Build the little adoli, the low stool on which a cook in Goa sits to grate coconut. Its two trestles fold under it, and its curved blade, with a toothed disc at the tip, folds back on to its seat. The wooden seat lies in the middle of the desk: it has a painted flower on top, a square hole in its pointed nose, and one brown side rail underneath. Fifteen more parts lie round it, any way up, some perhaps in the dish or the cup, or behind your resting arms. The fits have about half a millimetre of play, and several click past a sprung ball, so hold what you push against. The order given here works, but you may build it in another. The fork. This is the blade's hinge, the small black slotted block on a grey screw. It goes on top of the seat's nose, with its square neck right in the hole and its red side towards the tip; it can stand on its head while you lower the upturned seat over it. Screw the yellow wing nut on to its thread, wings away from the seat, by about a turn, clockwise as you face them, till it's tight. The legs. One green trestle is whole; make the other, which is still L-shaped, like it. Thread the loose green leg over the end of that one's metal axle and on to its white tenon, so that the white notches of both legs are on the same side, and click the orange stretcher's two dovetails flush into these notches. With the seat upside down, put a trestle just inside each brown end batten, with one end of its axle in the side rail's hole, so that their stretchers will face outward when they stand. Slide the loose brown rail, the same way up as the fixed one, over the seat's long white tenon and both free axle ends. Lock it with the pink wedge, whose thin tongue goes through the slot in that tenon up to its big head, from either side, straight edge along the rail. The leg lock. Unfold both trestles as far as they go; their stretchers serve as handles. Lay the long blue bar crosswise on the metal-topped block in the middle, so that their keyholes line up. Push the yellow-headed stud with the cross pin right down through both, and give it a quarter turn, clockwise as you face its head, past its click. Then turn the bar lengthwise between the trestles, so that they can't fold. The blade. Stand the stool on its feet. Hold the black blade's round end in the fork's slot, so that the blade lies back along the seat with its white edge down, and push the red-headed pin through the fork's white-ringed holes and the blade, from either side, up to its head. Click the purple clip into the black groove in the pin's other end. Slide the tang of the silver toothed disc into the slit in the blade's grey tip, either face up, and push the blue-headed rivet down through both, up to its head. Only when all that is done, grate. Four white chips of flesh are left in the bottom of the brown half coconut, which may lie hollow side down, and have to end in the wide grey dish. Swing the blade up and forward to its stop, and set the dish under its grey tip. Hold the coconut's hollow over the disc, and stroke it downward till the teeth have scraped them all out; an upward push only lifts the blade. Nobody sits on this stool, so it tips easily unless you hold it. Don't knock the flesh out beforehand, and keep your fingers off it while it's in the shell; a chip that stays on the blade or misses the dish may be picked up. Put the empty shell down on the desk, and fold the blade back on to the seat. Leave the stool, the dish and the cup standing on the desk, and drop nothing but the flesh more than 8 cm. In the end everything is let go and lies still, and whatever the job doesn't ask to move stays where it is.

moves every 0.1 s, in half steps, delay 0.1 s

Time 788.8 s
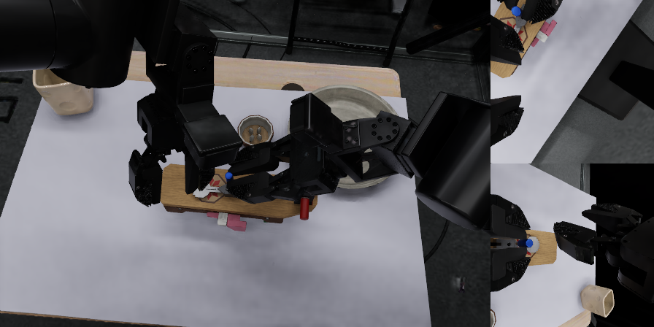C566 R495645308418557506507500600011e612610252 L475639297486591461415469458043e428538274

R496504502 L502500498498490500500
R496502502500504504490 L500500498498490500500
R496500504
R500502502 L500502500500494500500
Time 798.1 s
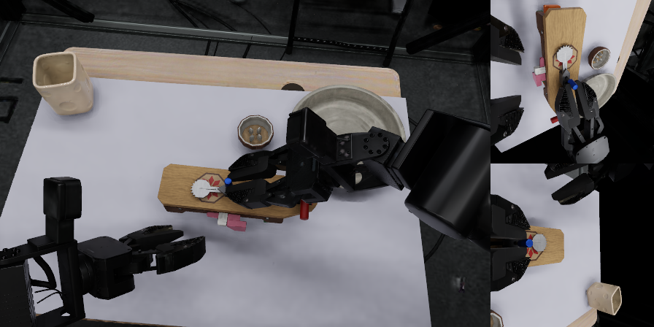C566 R495652308418556508510500600011e611614250 L481651286568559542573442464043e379606201

R500508500
R502510500
R502510500
R500506498
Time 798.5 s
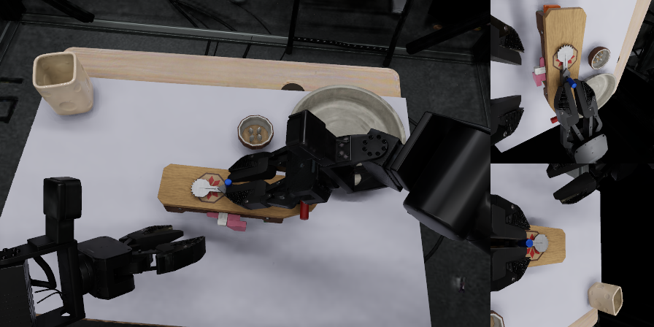C566 R495653308417556508510500600011e611614249 L481651286568559542573442464043e379606201

R502506498
R502504500
R502504500
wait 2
R500506498
R500510498
R500512500
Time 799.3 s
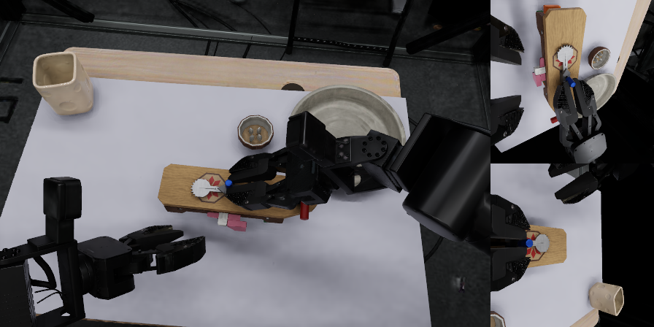C566 R495654308418556508510500600011e611615249 L481651286568559542573442464043e379606201

R500512500
R500512498
R500512498
R502512498
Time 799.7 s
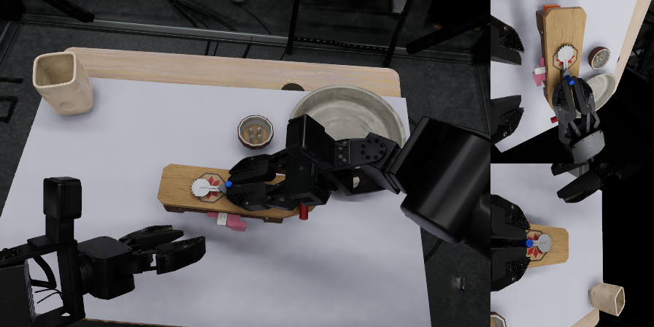C566 R495656308417555508510500600011e611615249 L481651286568559542573442464043e379606201

R502510498
R502510498
R504510498
R504510498
R504510498
R504510498
R504510498
R504516498
R504520496
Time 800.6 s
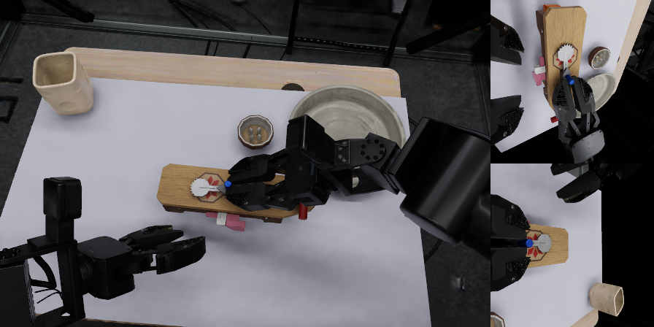C566 R495656309417555508510500600011e611615249 L481651286568559542573442464043e379606201

R504518496
R506518496
R506518496
R506518496
R506518496
R506518496
R506518496
R500500500500500500490
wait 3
R500506500
R500508500
R502510500
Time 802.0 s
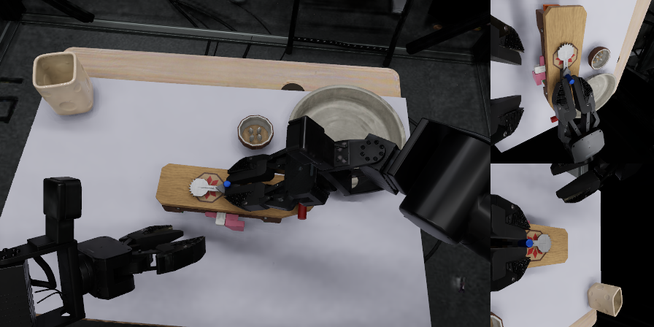C566 R494656309416554508509499600011e611616248 L481651286568559542573442464043e379606201

R502514498
R504514498
R504512498
R504512498
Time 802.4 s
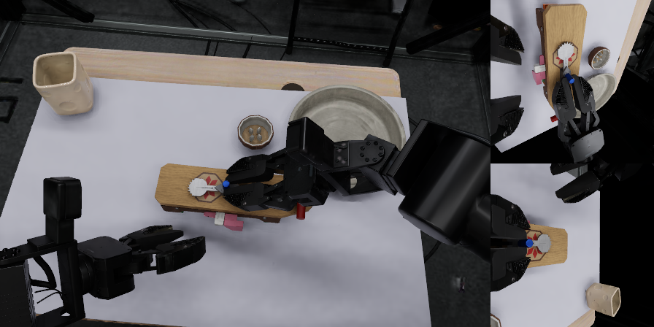C566 R494656309416554508509498600011e611616248 L481651286568559542573442464043e379606201

R504512498
R504512498
R504512498
R504512498
R504512498
R504512498498502498514
R504512498498502498512
R504512498498500498510
R504508498
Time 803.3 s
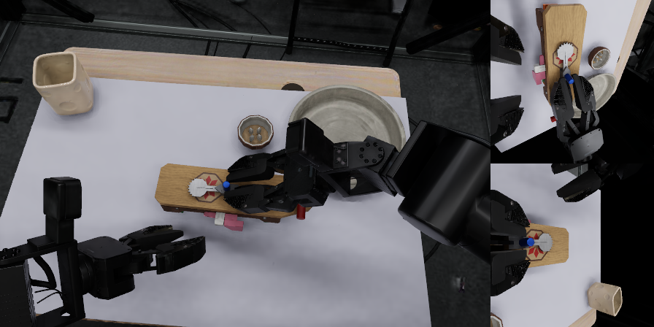C566 R494657309416554509509499600020e611616248 L481651286568559542573442464043e379606201

hold
hold
hold
hold
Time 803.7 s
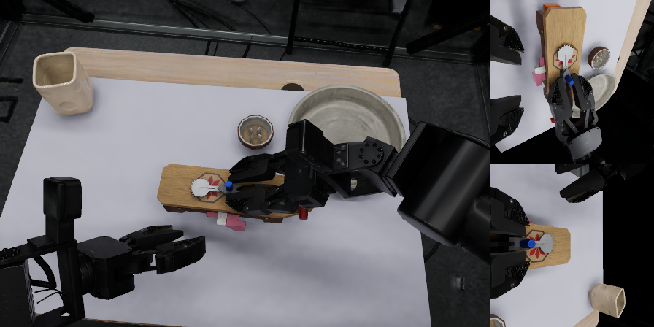C566 R495658308417555508509499600022e611616248 L481651286568559542573442464043e379606201

hold
hold
hold
hold
R538474498
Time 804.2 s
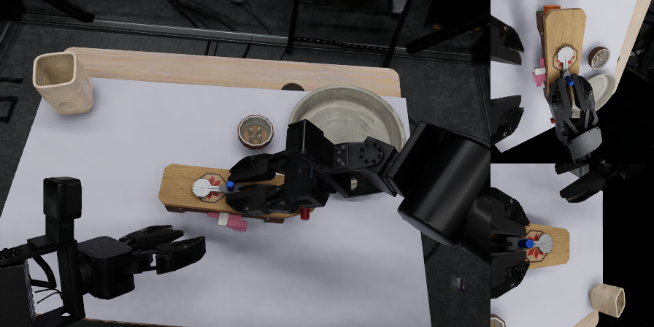C566 R495658308417555508509499600022e613614247 L481651286568559542573442464043e379606201

R576448494
R584426504508498496500
R570416508514492493500
R559412513521488489500
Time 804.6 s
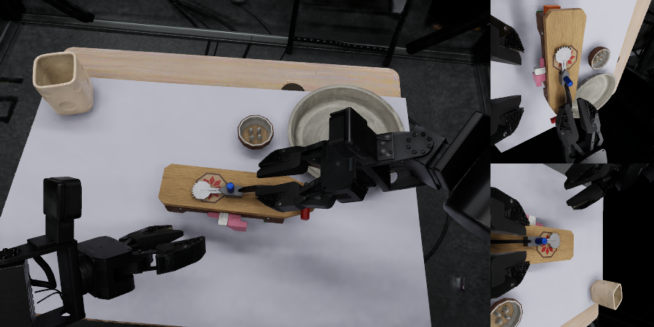C566 R509648308418556508507497600022e620608243 L481651286568559542573442464043e379606201

R559414519525486485500
R559438521527484483510
R563462523527484483510e517478483
R539484512516492491507e509494486
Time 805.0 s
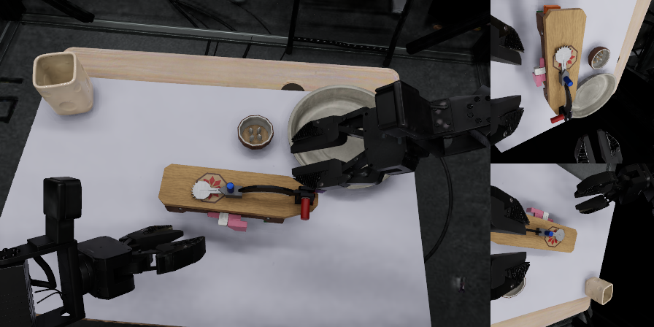C566 R523633312424565510493477597029e626598240 L481651286568559542573442464043e379606201

R541492514516492491500
R557498515523484485500
R543498514514490491500
R543500514514492491500
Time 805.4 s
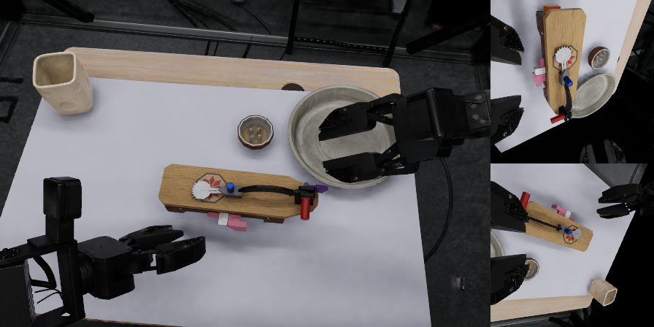C566 R533632315428569513484467593031e628596237 L481651286568559542573442464043e379606201

R557502517523486485500
R543502514515492489500
R541502512514490491500
R557500515523484485500
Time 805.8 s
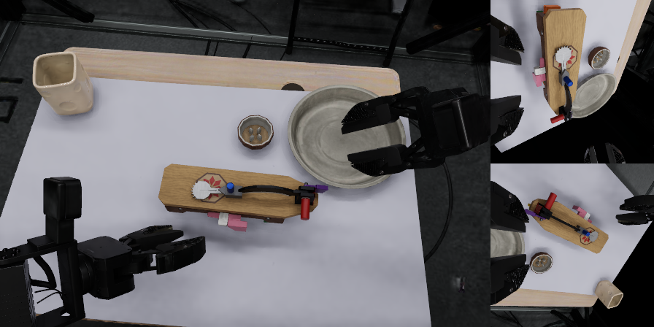C566 R541632317433572516475458587031e630594234 L481651286568559542573442464043e379606201

R545502514515492489500
R543502514516492491500
R557500517523486487500
R545502514514492491500
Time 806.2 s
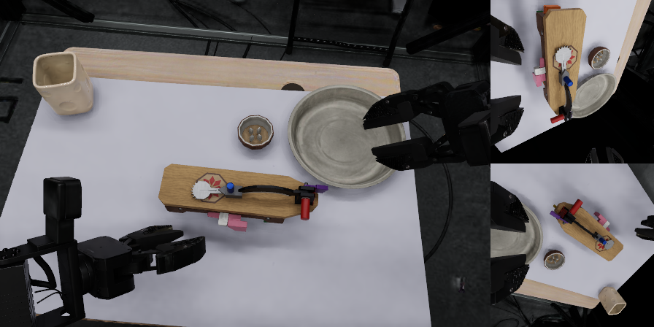C566 R551632320438576520463448577031e631592232 L481651286568559542573442464043e379606201

R543508514514490491500
R557514517523486485500
R545510514515492489500
R535524512512492493500e500512494
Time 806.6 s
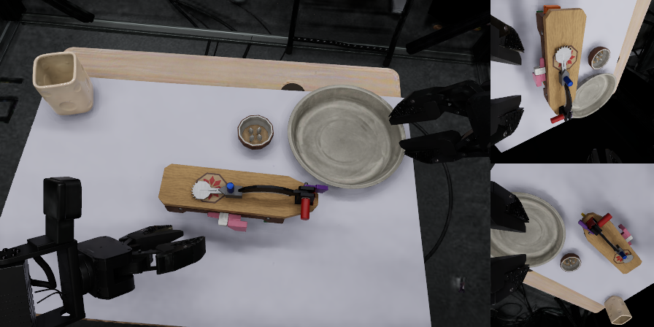C566 R561633323443578526452443566031e632591229 L481651286568559542573442464043e379606201

R541542514518490491500e498516494
R536538510510494493500
R524542505506496494500
R518556507508496496500
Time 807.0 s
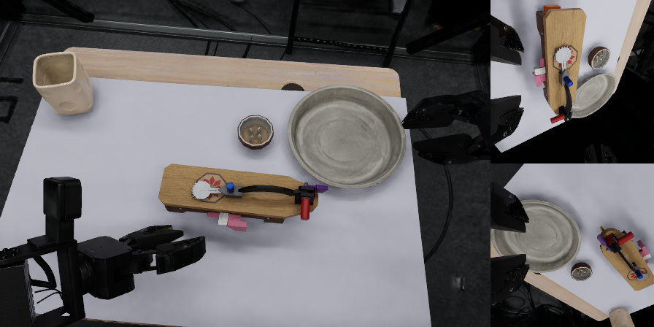C566 R569640325446579530445440558031e632593228 L481651286568559542573442464043e379606201

R518572503506494496500
R518574503504494496500
R518574503504496496500
R516570503504496496500
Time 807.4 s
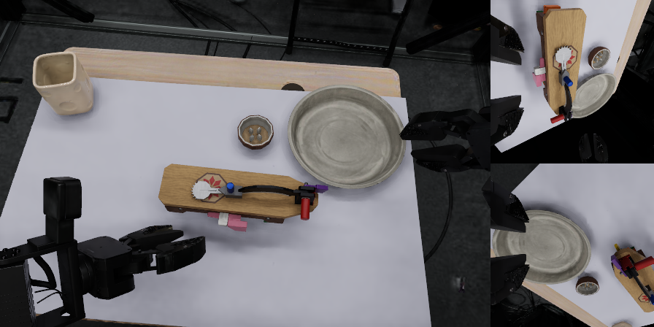C566 R573653327448579533440439552031e631596229 L481651286568559542573442464043e379606201

R508546500
R506536500502498500500
R508534502504498498500
R506538498502498498500
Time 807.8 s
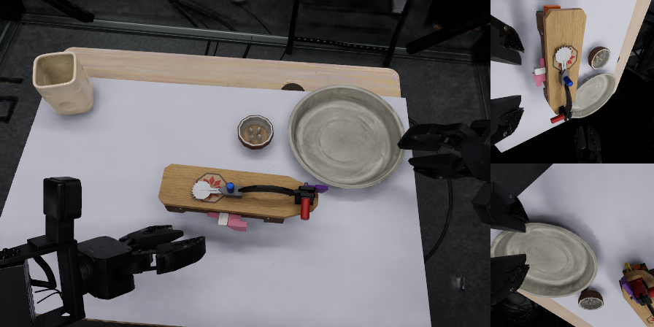C566 R576663328449579534438439549031e630599229 L481651286568559542573442464043e379606201

R504530500
R504524500502498500500
R502518500
R500516500
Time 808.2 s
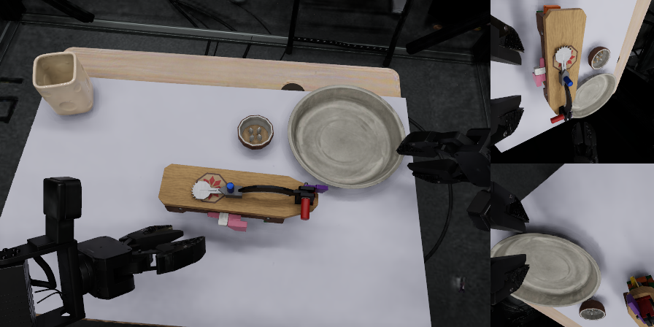C566 R577668328449579535437438547031e630600230 L481651286568559542573442464043e379606201

R500516500502500498500
R500518500
R500516498e496514500
R500510500
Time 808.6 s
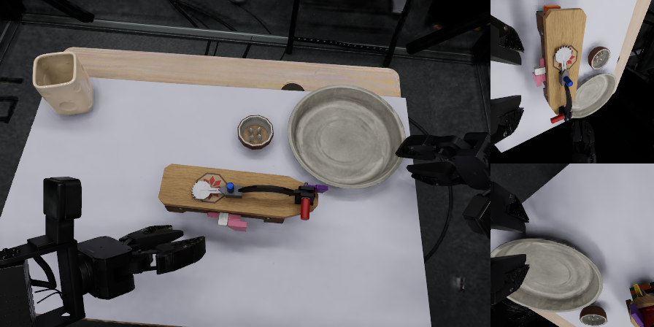C566 R578671328450579536436439546031e629601229 L481651286568559542573442464043e379606201

hold
hold
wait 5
R492510502500498500492
R486518503500498500492
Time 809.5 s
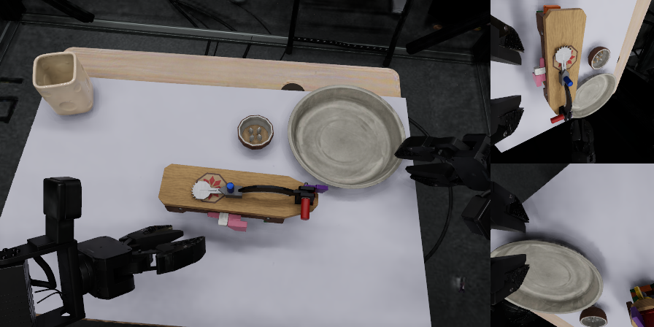C566 R578672328450579536436439546030e629603230 L481651286568559542573442464043e379606201

R484520503500498500493
R490516503
R492512504
R492512504
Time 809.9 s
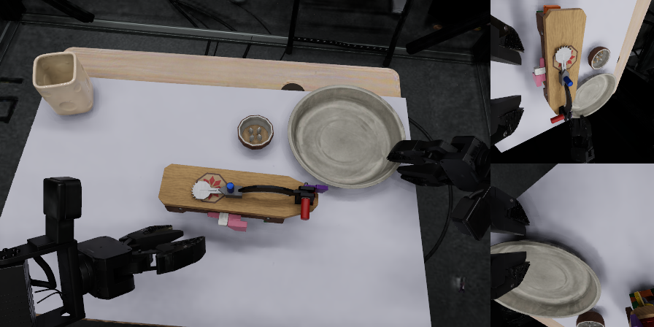C566 R575676329450579535435439545023e627605231 L481651286568559542573442464043e379606201

R492512506
R492512506
R494510506
R498504504
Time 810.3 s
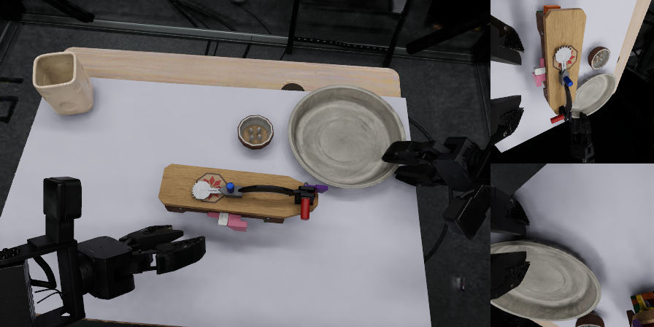C566 R573678330450579535435439545023e626606232 L481651286568559542573442464043e379606201

hold
hold
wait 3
R500500500502500500478
R500500500502500500477
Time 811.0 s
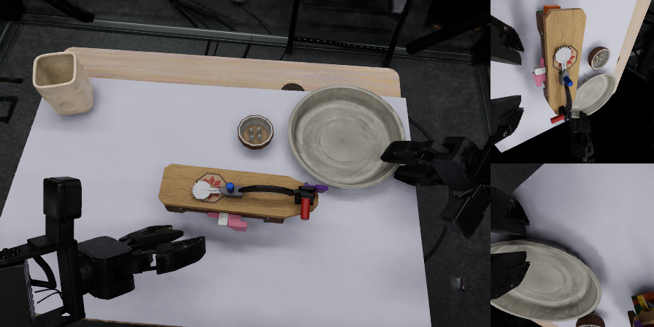C566 R573678330450579535435438545020e626607232 L481651286568559542573442464043e379606201

R500502498500500500485
R498500500500500502494
R498498500500500502494
R496498500500500500494
